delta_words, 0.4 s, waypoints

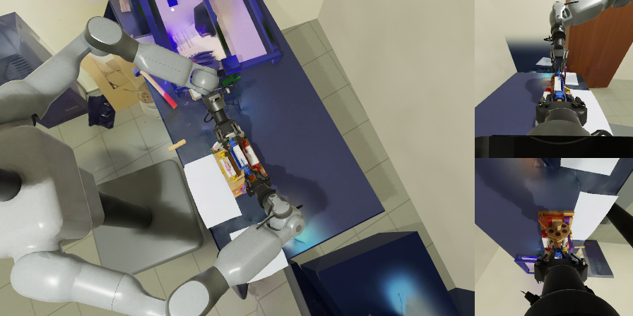R 44 1148 240, -32 70 63, -88 2 -47, 24. L -5 1172 333, 40 49 -78, -88 -1 -47, 47. Camera 1344, 0 97 25, 100 0 0

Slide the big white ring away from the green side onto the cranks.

R right 15 up 29 near 28 tipaway 0 close 1 L left 20 up 25 away 40 tipaway 0 close 1
